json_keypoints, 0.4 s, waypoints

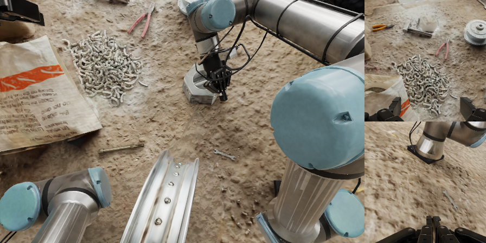R 366 -145 117, -69 -35 -64, -63 72 28, 5. L 382 343 450, 51 0 -86, 1 -100 1, 88. Camera 72 3 770, 29 0 -96, 2 -100 0
{"right": {"points": [448.2, -103.3, 193.8, 373.8, -154.4, 113.8, 357.9, -136.2, 120.9]}, "left": {"points": [321.1, 343.0, 553.5, 382.7, 288.9, 450.7, 381.9, 396.5, 449.9]}}

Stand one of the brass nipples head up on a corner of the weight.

{"right": {"points": [490.1, 4.5, 171.4, 413.6, -71.7, 118.2, 400.2, -56.9, 119.9]}}
